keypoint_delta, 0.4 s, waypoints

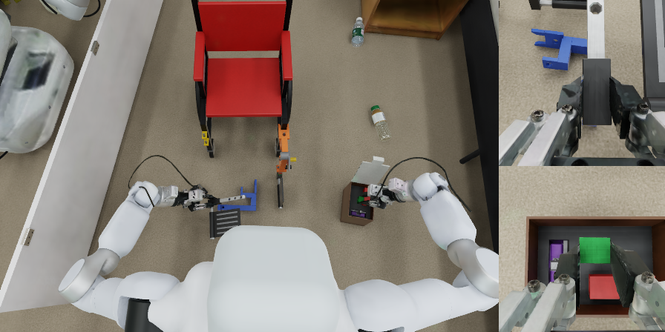R 444 1288 334, -48 87 9, 19 1 98, 24. L -132 1300 329, 81 58 7, 7 2 -100, 22. Camera 1440, 0 94 35, 100 0 0

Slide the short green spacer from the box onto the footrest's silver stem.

R389468493501498526492497479 L517486502472529513477530470
